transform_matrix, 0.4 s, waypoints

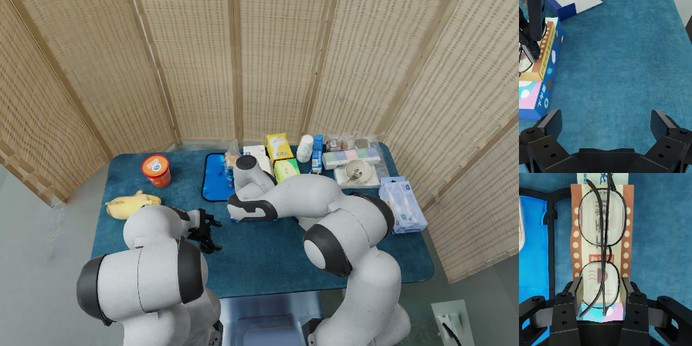R 470 84 93, -1 0 -100, -99 -10 1, 37. L 329 181 115, 7 -70 -71, -99 -11 0, 85. Camera -84 47 1225, 54 -1 -84, 3 -100 3
right matrix: 0.103 -0.995 -0.005 0.470 -0.995 -0.103 -0.001 0.084 0.001 0.005 -1.000 0.093; gripper: 0.037
left matrix: 0.079 -0.994 0.074 0.329 -0.702 -0.108 -0.704 0.181 0.708 0.004 -0.707 0.115; gripper: 0.085

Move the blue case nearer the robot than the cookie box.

right matrix: 0.112 -0.994 -0.006 0.470 -0.994 -0.112 -0.001 0.080 0.000 0.006 -1.000 0.117; gripper: 0.040
left matrix: 0.079 -0.994 0.074 0.329 -0.702 -0.108 -0.704 0.181 0.708 0.004 -0.707 0.116
